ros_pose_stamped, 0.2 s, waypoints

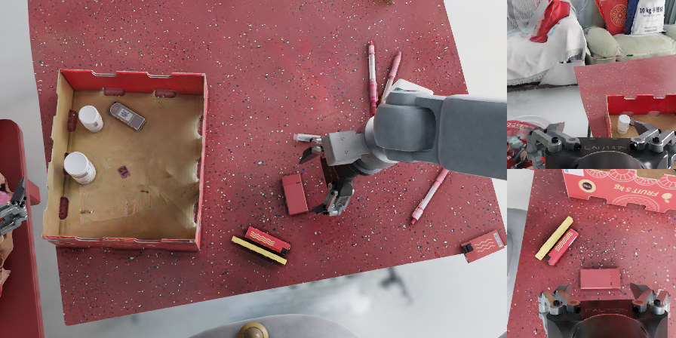R 364 -139 52, -1 42 -91, 100 1 0, 86. L 425 334 242, 80 -20 -56, -24 -97 0, 101. Camera 110 0 1279, 24 -4 -97, -18 -98 0
right_pose: {position: {x: 0.3642, y: -0.1392, z: 0.0519}, orientation: {x: -0.685, y: -0.695, z: -0.153, w: 0.154}}
right_gripper: {position: 0.0864}
left_pose: {position: {x: 0.4245, y: 0.3338, z: 0.2415}, orientation: {x: 0.878, y: -0.106, z: 0.463, w: 0.058}}
left_gripper: {position: 0.1010}

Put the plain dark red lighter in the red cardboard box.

right_pose: {position: {x: 0.3648, y: -0.1328, z: 0.0368}, orientation: {x: -0.685, y: -0.695, z: -0.153, w: 0.154}}
right_gripper: {position: 0.0868}
